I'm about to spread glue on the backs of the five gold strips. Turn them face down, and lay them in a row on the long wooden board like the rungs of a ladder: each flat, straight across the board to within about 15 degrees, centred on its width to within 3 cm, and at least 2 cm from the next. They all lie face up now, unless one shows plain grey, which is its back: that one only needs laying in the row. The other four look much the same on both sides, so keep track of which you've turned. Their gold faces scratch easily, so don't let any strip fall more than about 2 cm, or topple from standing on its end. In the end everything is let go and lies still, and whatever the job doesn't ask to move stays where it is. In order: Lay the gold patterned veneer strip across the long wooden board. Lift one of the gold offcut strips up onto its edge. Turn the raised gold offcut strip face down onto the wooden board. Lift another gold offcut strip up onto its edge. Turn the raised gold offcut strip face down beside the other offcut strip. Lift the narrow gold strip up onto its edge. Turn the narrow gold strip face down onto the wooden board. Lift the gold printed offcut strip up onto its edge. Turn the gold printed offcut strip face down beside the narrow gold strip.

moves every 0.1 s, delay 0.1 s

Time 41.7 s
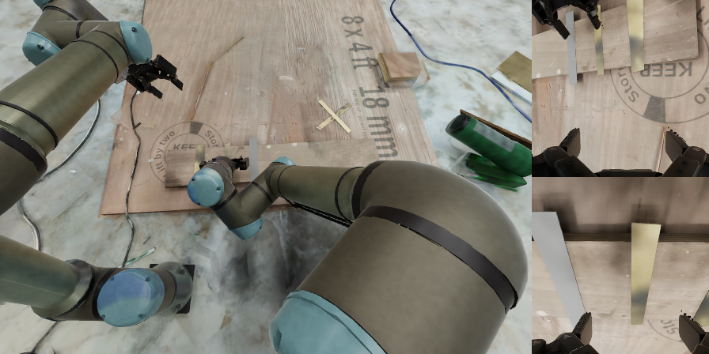C569 R467681336499581559400504492087 L426647376546588495411547501088

R537514552489494488500
R545515557487493488500
R554516560486492489500
R562516560485491490500
R570515559483490491500
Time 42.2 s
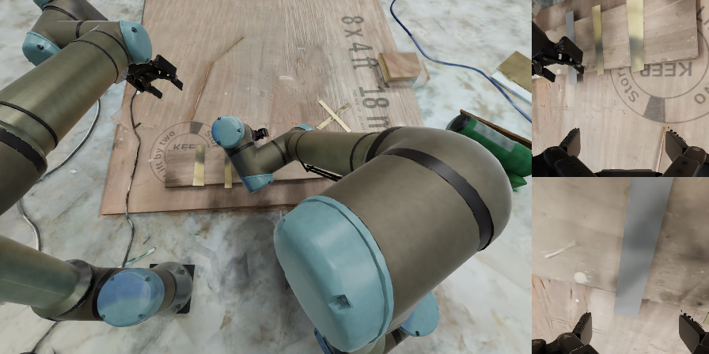C569 R487687360509590543404519479087 L426647376546588495411547501088

R576514556482489493500
R580512551482489496500
R583510545483490499500
R583508539485490501500
R582507532486490503500
